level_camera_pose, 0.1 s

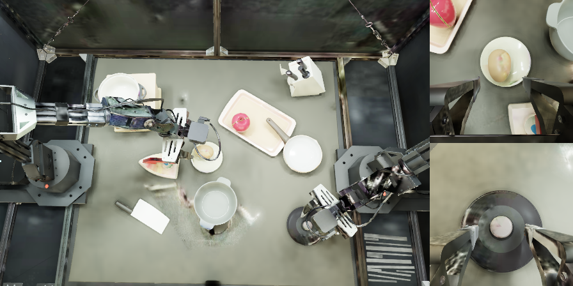R 275 966 41, -48 81 -34, -57 1 82, 53. L -67 920 263, 46 88 -9, -18 0 -98, 54. Camera 1001, 0 96 28, 100 0 0
R569742260452581466443501582053 L483730316546588491482500402054

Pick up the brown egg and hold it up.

R570738262453582467445502583054 L483731316546589492483500401054
